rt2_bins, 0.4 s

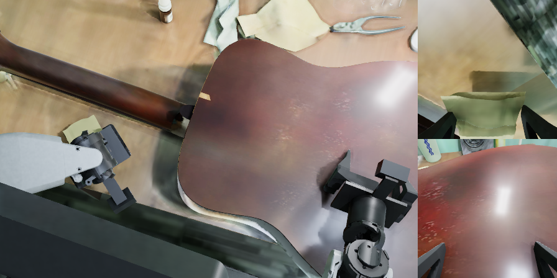R 415 -281 151, 85 1 -52, -2 -100 -6, 89. L 290 190 54, 14 19 -97, -78 62 1, 65. Camera 166 -73 1199, 19 7 -98, 32 -95 0

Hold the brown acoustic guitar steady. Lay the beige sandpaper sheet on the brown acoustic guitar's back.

0 128 128 127 128 129 128 2 147 108 203 127 127 115 81
